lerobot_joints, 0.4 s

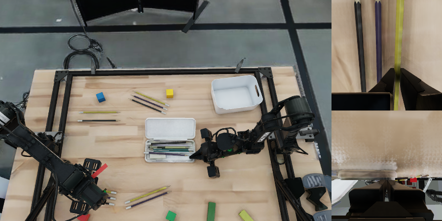R joints 5 106 14 63 1 0, -35 -108 20, -8 87 -49, -100 -9 0, 0. L joints -39 90 45 -45 -1 151, -149 277 24, 1 1 -100, 98 -18 1, 5. Camera -302 -3 1035, 42 0 -91, -2 -100 -1
{"right_j1.pos": 5.4, "right_j2.pos": 106.0, "right_j3.pos": 13.7, "right_j4.pos": 62.5, "right_j5.pos": 0.7, "right_j6.pos": 0.0, "right_grip.pos": 0, "left_j1.pos": -39.1, "left_j2.pos": 90.1, "left_j3.pos": 44.7, "left_j4.pos": -45.1, "left_j5.pos": -0.6, "left_j6.pos": 151.4, "left_grip.pos": 7}

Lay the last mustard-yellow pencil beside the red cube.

{"right_j1.pos": 5.5, "right_j2.pos": 105.1, "right_j3.pos": 13.8, "right_j4.pos": 59.6, "right_j5.pos": 0.9, "right_j6.pos": 0.2, "right_grip.pos": 0, "left_j1.pos": -39.3, "left_j2.pos": 90.9, "left_j3.pos": 43.4, "left_j4.pos": -42.9, "left_j5.pos": -0.6, "left_j6.pos": 151.1, "left_grip.pos": 0}
